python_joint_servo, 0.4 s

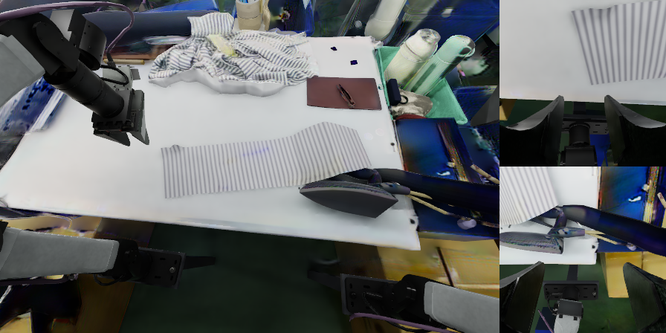R joints -12 86 111 -88 -5 -10, 276 -348 298, 45 0 -89, -1 -100 0, 87. L joints 6 90 81 -71 1 -2, 278 326 152, 17 0 -98, 13 -99 2, 45. Camera 52 -1 548, 41 10 -91, 12 -99 -5
right.servo_j([-0.202, 1.506, 1.929, -1.529, -0.088, -0.174])
right.gripper.move(0.087)
left.servo_j([0.106, 1.577, 1.420, -1.241, 0.013, -0.029])
left.gripper.move(0.045)

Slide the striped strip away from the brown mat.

left.servo_j([0.086, 1.680, 1.323, -1.165, 0.001, -0.113])
left.gripper.move(0.044)
